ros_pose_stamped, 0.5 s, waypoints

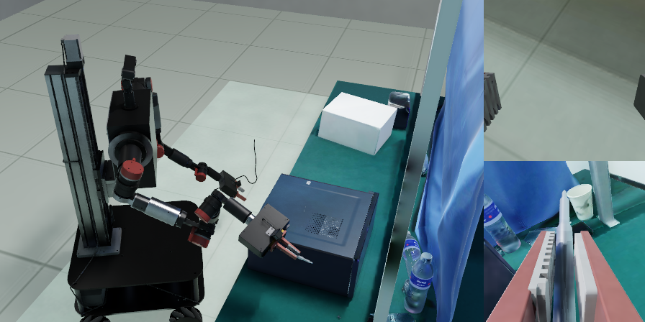R 555 -780 224, 70 -65 -30, -71 -64 -30, 10. L 544 380 -453, 73 -2 -68, -1 -100 2, 70. Base. Camera 263 -1901 1342, 10 82 -56, 99 -12 0
right_pose: {position: {x: 0.5551, y: -0.7797, z: 0.2242}, orientation: {x: 0.694, y: -0.408, z: 0.580, w: 0.125}}
right_gripper: {position: 0.0098}
left_pose: {position: {x: 0.5440, y: 0.3798, z: -0.4529}, orientation: {x: 0.918, y: -0.001, z: 0.397, w: 0.010}}
left_gripper: {position: 0.0700}
base: {forward: 0.0000, left: 0.0000, turn_left: 0.000}

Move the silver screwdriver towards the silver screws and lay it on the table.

right_pose: {position: {x: 0.5205, y: -0.8158, z: 0.0642}, orientation: {x: 0.795, y: -0.314, z: 0.496, w: 0.150}}
right_gripper: {position: 0.0000}
left_pose: {position: {x: 0.5435, y: 0.3797, z: -0.4527}, orientation: {x: 0.919, y: -0.001, z: 0.394, w: 0.010}}
base: {forward: 0.0000, left: 0.0000, turn_left: 0.003}
